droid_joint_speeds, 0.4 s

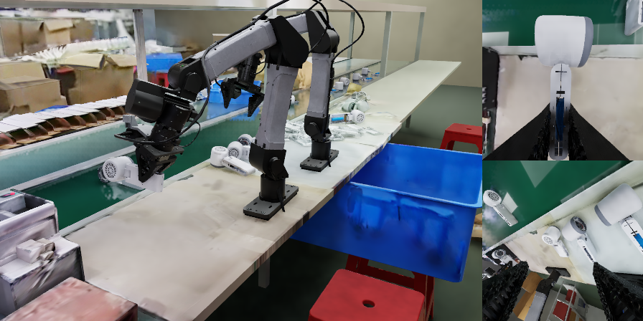R joints -1 88 75 -77 -27 28, 264 -108 166, 1 46 -89, -49 -77 -41, 94. L joints 58 80 55 -44 17 56, 207 416 114, 44 13 -89, -1 -99 -15, 20. Camera -411 1085 460, 46 -83 -33, -87 -49 0

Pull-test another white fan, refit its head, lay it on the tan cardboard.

[-0.04, -0.01, -0.01, -0.04, 0.00, -0.05, 0.00, 0.24, 0.42, 0.43, -0.17, 0.02, 0.20, 1.00]
